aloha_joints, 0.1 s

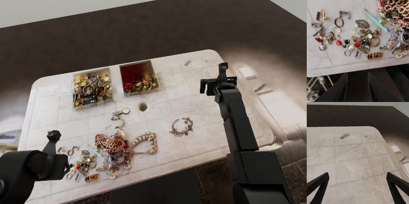R joints -6 8 0 -86 0 0 33, 616 -270 150, 86 -9 -50, -2 -99 15, 99. L joints -32 -36 -1 122 31 21 -85, 254 330 127, -1 0 -100, 4 -100 0, 34. Torso joints 20. Base. Camera 217 27 650, 50 -2 -87, -2 -100 1
[-0.564, -0.620, -0.010, 2.134, 0.539, 0.358, -1.488, 0.34, -0.113, 0.139, -0.007, -1.508, 0.009, 0.001, 0.582, 0.99, 0.020, 0.000, 0.000, 0.000]

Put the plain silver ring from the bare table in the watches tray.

[-0.572, -0.621, -0.009, 2.136, 0.577, 0.305, -1.438, 0.34, -0.113, 0.139, -0.007, -1.508, 0.009, 0.001, 0.582, 0.99, 0.020, 0.000, 0.000, 0.000]
